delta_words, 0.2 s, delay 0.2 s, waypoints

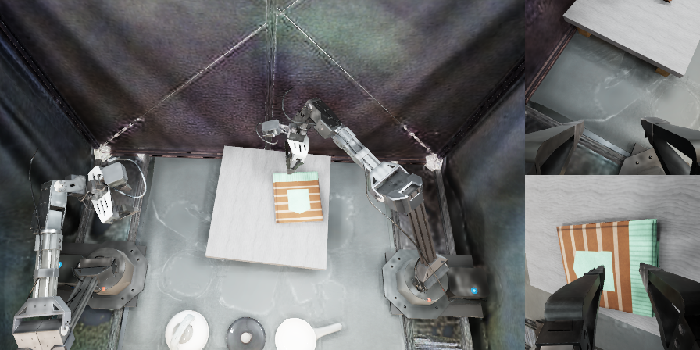R 83 1066 517, -26 86 -43, 0 44 90, 33. L -356 989 385, 53 82 22, 40 -2 -92, 60. Camera 1234, 0 91 42, 100 0 0

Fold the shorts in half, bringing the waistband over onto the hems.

R right 1 away 1 tipaway 0 open 1 L up 1 tipaway 0 open 1
